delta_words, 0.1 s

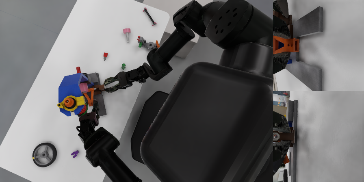R -178 928 187, -85 50 -19, 23 1 -97, 18. L -251 919 105, -16 67 72, -97 0 -22, 30. Camera 958, 0 98 18, 100 0 0

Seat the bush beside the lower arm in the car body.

R right 0 tipaway 0 close 18 L left 3 down 1 tipaway 0 close 30
